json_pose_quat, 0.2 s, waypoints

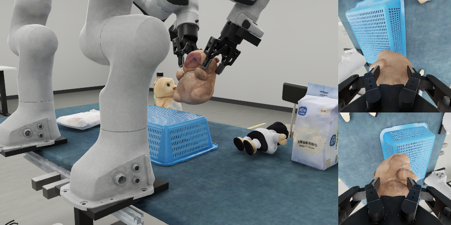R 433 -168 263, -25 43 -87, -94 9 32, 59. L 445 -47 261, -35 -35 -87, 94 -11 -33, 59. Camera -433 -838 342, 69 70 -21, 71 -70 0
{"right": {"position": [0.433, -0.168, 0.263], "rotation": [0.043, -0.625, 0.738, 0.253], "gripper": 0.059}, "left": {"position": [0.445, -0.047, 0.261], "rotation": [0.004, 0.699, 0.668, -0.255], "gripper": 0.059}}

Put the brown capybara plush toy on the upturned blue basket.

{"right": {"position": [0.376, -0.162, 0.265], "rotation": [0.069, -0.602, 0.756, 0.248]}, "left": {"position": [0.392, -0.065, 0.263], "rotation": [0.030, 0.713, 0.653, -0.254]}}
